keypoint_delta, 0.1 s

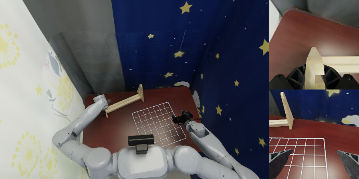R 309 1093 490, -26 57 78, 95 0 31, 78. L -276 1159 592, -19 90 39, 90 0 44, 12. Camera 1286, -1 84 54, 100 1 0

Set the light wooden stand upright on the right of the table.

L500484500489500496510500506
